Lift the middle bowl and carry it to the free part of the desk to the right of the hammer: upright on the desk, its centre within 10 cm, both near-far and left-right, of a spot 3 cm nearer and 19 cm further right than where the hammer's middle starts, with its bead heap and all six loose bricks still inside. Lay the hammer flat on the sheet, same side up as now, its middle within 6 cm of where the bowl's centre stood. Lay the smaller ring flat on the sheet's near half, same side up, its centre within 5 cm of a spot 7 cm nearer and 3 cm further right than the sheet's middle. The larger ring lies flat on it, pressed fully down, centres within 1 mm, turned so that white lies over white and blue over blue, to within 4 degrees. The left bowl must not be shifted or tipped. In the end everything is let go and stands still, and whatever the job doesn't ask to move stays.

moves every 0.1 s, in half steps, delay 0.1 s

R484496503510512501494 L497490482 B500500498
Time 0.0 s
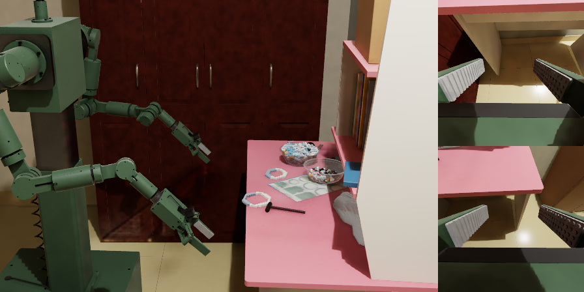C520 R494711591572569492489500401087e356662596 L490726811571570499495504400086e352665820 E500543

R468492506520524503494 L492482466
R451486513530534504487e477508521 L489472449
R437482516538544506492e474508534 L486466437
R433480516540548506486 L485460427
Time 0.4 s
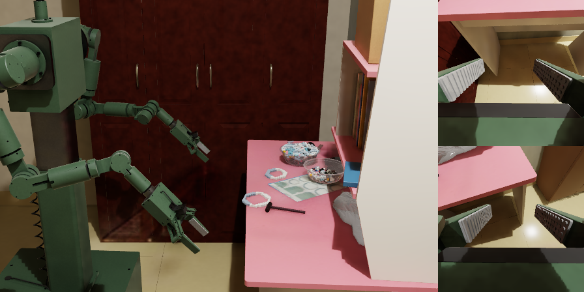C520 R486708592568573490468518407074e353663601 L489721802571570499495504400086e352666814 E500543

R431480518542550505492 L483456421
R429480518544550505486 L483456419
R429480518544550503492 L483458419
R429480518542550505485 L483456419
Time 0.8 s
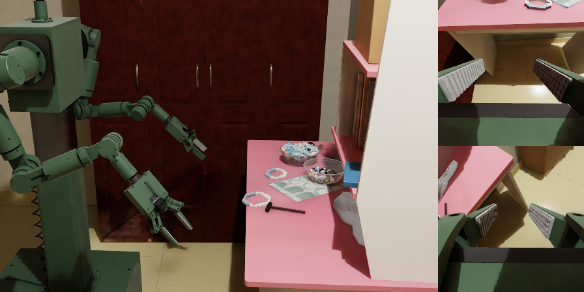C520 R470704595561579490435542437056e349664615 L485711785571570499495504400086e351665801 E500543

R429480518544550505491 L483456419
R435478518542548503486 L485458425
R435480518540546506493 L486462431
R449484515532538504491 L489470445
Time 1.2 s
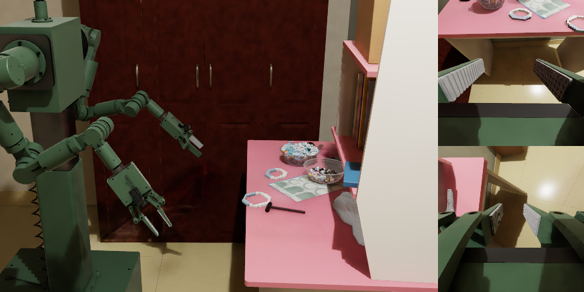C520 R453699600554584496416553487034e346662629 L481701767571570499495504400086e350663789 E500543

R463488510524528502500 L491478456
R480494505512514501500 L495490478
R496498500 L498498494e504502506
Re497504490 Le505504510
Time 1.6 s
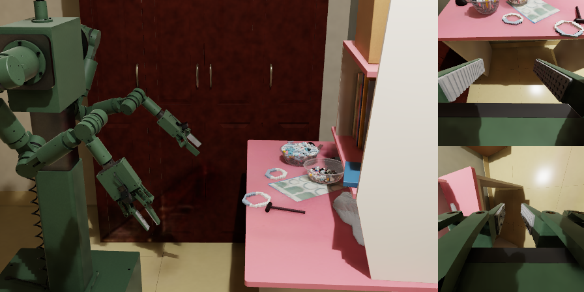C520 R448697601553585498415553503030e346661634 L480698761571570499495504400086e350662784 E500543

Re499504490
hold
B504502504
B509503507
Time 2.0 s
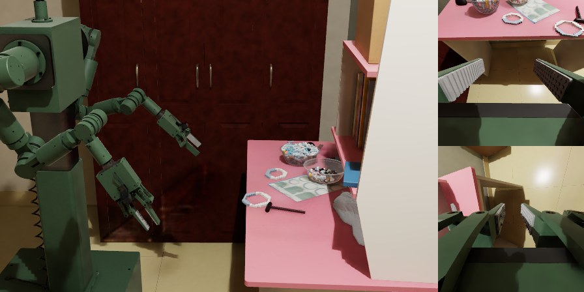C520 R448697601553585498415553503030e346661634 L480698761571570499495504400086e351662785 E500543

B514505510
B517506511
B518506512
B518506513
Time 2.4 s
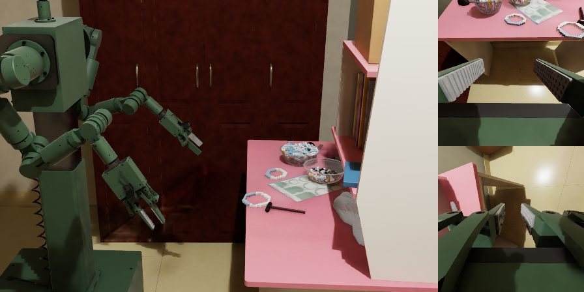C520 R453697603553585499415553502030e350661634 L482698764571570500497504400086e353662786 E500543

B518506513
B519507513
B519507513
B519507513
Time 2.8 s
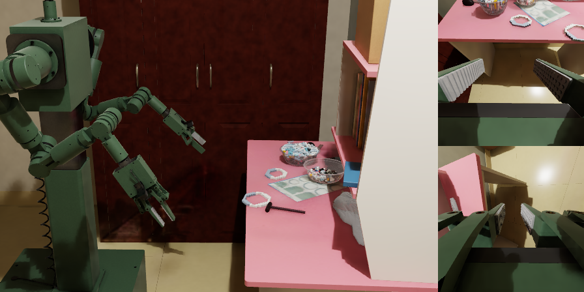C520 R461697608553585500415553499030e357661636 L486698770571570502499504400086e356662788 E500543

B519507513
B518506513
B518506513
B518506513
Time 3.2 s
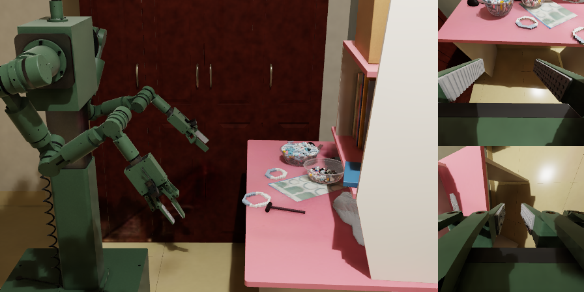C520 R468697612553585501415553497030e363661638 L489698774571570504502504400086e359662790 E500543

B518506513
B519507513
B519507513
B519507513
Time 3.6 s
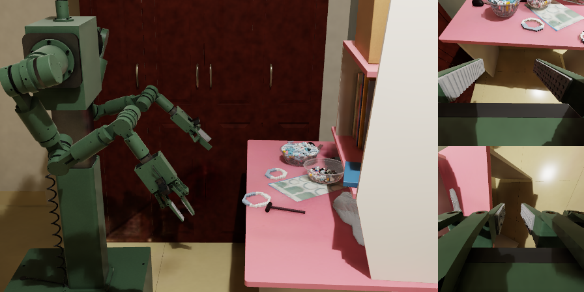C520 R475697617553585503415553495030e370661640 L492698779571570506504504400086e361662791 E500543

B519506513
B518506513
B518506513
B518506513
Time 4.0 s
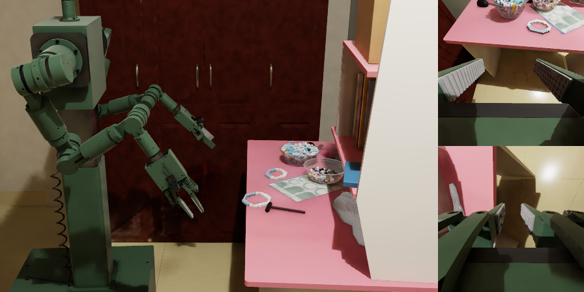C520 R482697621552585504415553493030e377661642 L496698785571570507507504400086e364662793 E500543

B518507514
B519507514
B519507514
B519506513
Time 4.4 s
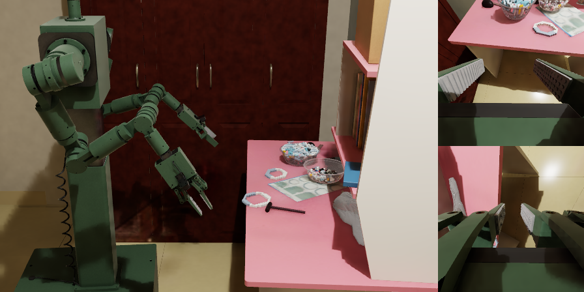C520 R490697627552585505415553491030e384661645 L499698791571570509510504401086e367662796 E500543

B519506513
B518506513
B518506513
B518506513
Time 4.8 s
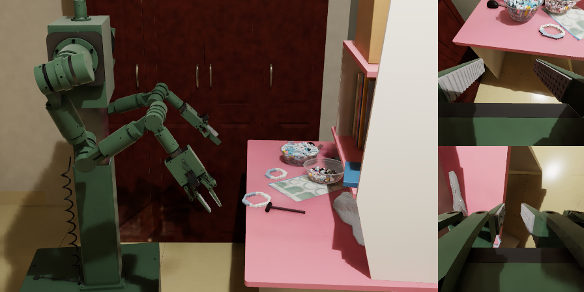C520 R496697632552585507416553489030e390661647 L501698795571570511512504401086e370662797 E500543

B519506513
B519507513
B519507513
B519507513
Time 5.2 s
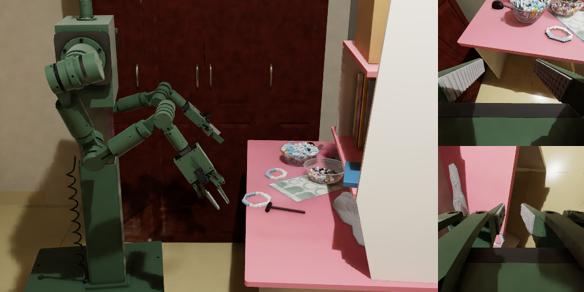C520 R503697637552585508416553487030e396661650 L504698801570570513514504401086e372662799 E500543

B518506513
B518506513
B518506513
B519506513
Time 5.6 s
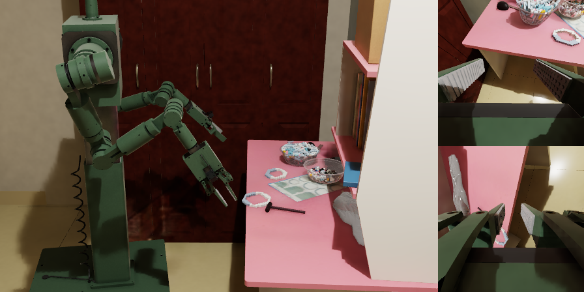C520 R509697643552585509416553485030e402661653 L506698806570570514517504401086e375662802 E500543

B519506513
B519506513
B519506513
B518506513
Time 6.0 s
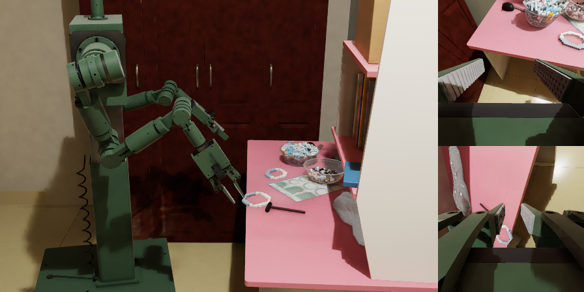C520 R516697648552585510417553483030e409661655 L509698812569570516519504402086e378662804 E500543

B518507513
B518507513
B519507513
B519506513
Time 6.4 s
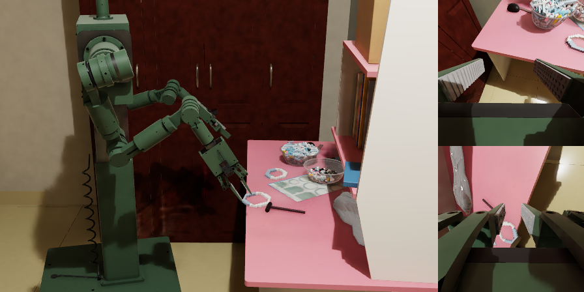C520 R523697655551585512417553480030e415661659 L511698818569570518522504403086e380662807 E500543

B519506513
B519506513
B519506513
B519506513
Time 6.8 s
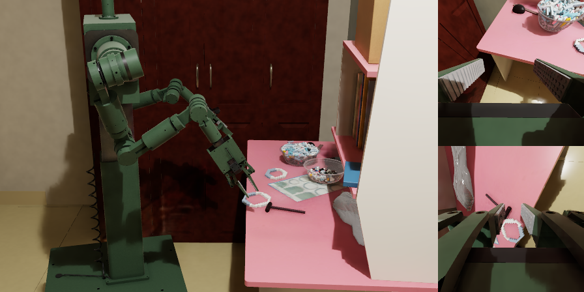C520 R529697661551585513418553478030e422661662 L513698824569570520524504403086e383662809 E500543

B518506513
B518506513
B518506513
B519506513
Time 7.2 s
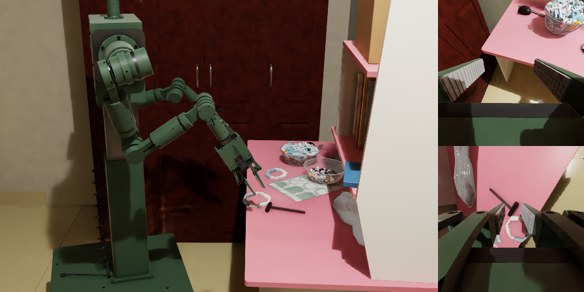C520 R535697667551585514418553476030e428661666 L515698829568570522527504404086e385662811 E500543

B519506513
B519506513
B519506513
B518506514
